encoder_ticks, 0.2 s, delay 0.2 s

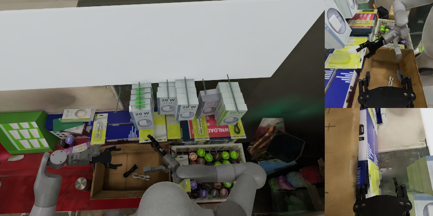R joints 55 37 -91 -126 -23 51 -3, 411 83 253, 78 62 -14, 17 1 98, 60. L joints 42 79 -58 -113 -58 25 -80, 293 233 366, 12 -86 -49, -99 -14 0, 69. Camera 71 11 1237, 49 -1 -87, -5 -100 -2
2678,2473,1010,616,1783,2633,2019,60,2530,2947,1392,763,1385,2328,1142,69

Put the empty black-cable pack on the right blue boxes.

2686,2490,1026,609,1816,2597,2043,60,2530,2947,1392,763,1385,2328,1142,71
